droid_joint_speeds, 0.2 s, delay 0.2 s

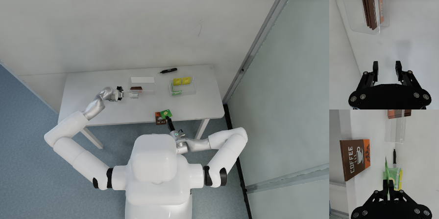R joints 67 39 -116 -125 21 68 -48, 421 -49 80, 92 28 -29, 28 8 96, 2. L joints -99 54 99 -97 -5 37 -55, 566 251 170, 56 -5 -83, -82 7 -56, 31. Camera -126 -22 1251, 46 -1 -89, -2 -100 0

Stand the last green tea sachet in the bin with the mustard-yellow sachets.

[0.57, 0.17, -0.03, -0.07, 0.19, -0.22, 0.60, 1.00, 0.16, 0.15, -0.01, -0.56, 0.05, 0.40, 0.41, 0.54]
